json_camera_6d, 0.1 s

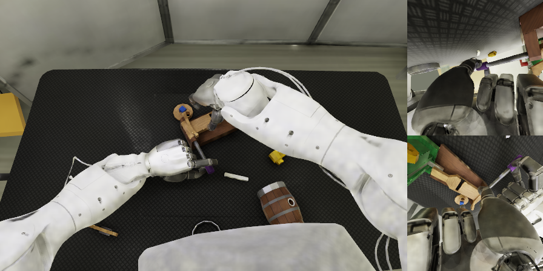R 8 -55 785, 0 43 90, 44 81 -39, 60, tips -48 -62 202, -44 -131 202, -18 -77 99, 1 -78 93, 19 -85 82. L 12 87 770, 75 14 65, 55 -67 -50, 14, tips -42 87 192, -44 111 196, -21 74 101, -1 77 95, 18 83 84. Camera 786, 0 -42 -91
{"right": {"position": [0.008, -0.055, 0.785], "rotation": [0.900, -0.396, 0.182, 0.435, 0.813, -0.386], "gripper": 0.060, "thumb": [-0.048, -0.062, 0.202], "index": [-0.044, -0.131, 0.202], "middle": [-0.018, -0.077, 0.099], "ring": [0.001, -0.078, 0.093], "little": [0.019, -0.085, 0.082]}, "left": {"position": [0.012, 0.087, 0.770], "rotation": [-0.367, -0.728, 0.579, 0.549, -0.672, -0.497], "gripper": 0.014, "thumb": [-0.042, 0.087, 0.192], "index": [-0.044, 0.111, 0.196], "middle": [-0.021, 0.074, 0.101], "ring": [-0.001, 0.077, 0.095], "little": [0.018, 0.083, 0.084]}}

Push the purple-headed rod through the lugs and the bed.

{"right": {"position": [0.008, -0.053, 0.788], "rotation": [0.899, -0.398, 0.182, 0.437, 0.813, -0.385], "gripper": 0.062, "thumb": [-0.048, -0.063, 0.202], "index": [-0.044, -0.131, 0.202], "middle": [-0.018, -0.077, 0.099], "ring": [0.001, -0.078, 0.093], "little": [0.019, -0.085, 0.082]}, "left": {"position": [0.012, 0.088, 0.770], "rotation": [-0.361, -0.731, 0.579, 0.551, -0.669, -0.499], "gripper": 0.000, "thumb": [-0.043, 0.087, 0.193], "index": [-0.044, 0.111, 0.195], "middle": [-0.021, 0.074, 0.101], "ring": [-0.001, 0.077, 0.095], "little": [0.018, 0.083, 0.084]}}
